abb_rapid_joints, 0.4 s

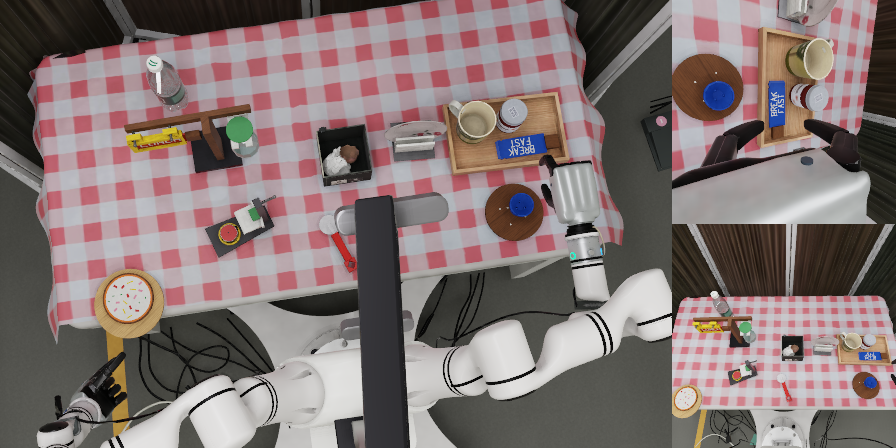R joints 14 -63 -7 -94 -79 95 -5, 344 -417 224, 51 20 -84, 85 3 53, 39, tips 2 70 130, 4 130 137, -8 89 82, -26 88 79, -46 93 78. L joints 26 -47 -32 -95 16 -16 -32, 116 466 114, 75 -61 -27, -3 37 -93, 97, tips -4 40 132, -5 152 140, 9 85 83, 27 86 78, 45 93 75. Camera 37 37 1814, 17 -2 -99, -14 -99 0
T_ROB_R: MoveAbsJ [13.9,-63.4,-7.2,-94.1,-79.4,94.5,-5.0], vmax, fine, tool0;
T_ROB_R: g_MoveTo 38.7;
T_ROB_R: Set_thumb [2.2,70.0,130.0];
T_ROB_R: Set_index [3.7,130.0,136.8];
T_ROB_R: Set_middle [-8.1,88.6,82.0];
T_ROB_R: Set_ring [-26.3,87.9,78.9];
T_ROB_R: Set_little [-45.6,93.0,77.7];
T_ROB_L: MoveAbsJ [25.6,-47.2,-31.9,-95.2,15.7,-16.0,-31.9], vmax, fine, tool0;
T_ROB_L: g_MoveTo 97.3;
T_ROB_L: Set_thumb [-4.0,39.5,131.6];
T_ROB_L: Set_index [-4.9,152.2,140.0];
T_ROB_L: Set_middle [9.1,85.2,82.6];
T_ROB_L: Set_ring [26.9,86.3,78.0];
T_ROB_L: Set_little [45.4,92.6,75.1];

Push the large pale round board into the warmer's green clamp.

T_ROB_R: g_MoveTo 43.9;
T_ROB_R: Set_thumb [2.2,70.4,129.9];
T_ROB_R: Set_index [3.7,129.7,136.8];
T_ROB_R: Set_middle [-8.1,88.6,82.1];
T_ROB_R: Set_little [-45.6,93.0,77.8];
T_ROB_L: MoveAbsJ [32.9,-66.9,-34.6,-82.6,5.5,-21.7,-36.7], vmax, fine, tool0;
T_ROB_L: g_MoveTo 102.3;
T_ROB_L: Set_thumb [-4.0,40.3,131.8];
T_ROB_L: Set_index [-4.9,151.9,140.1];
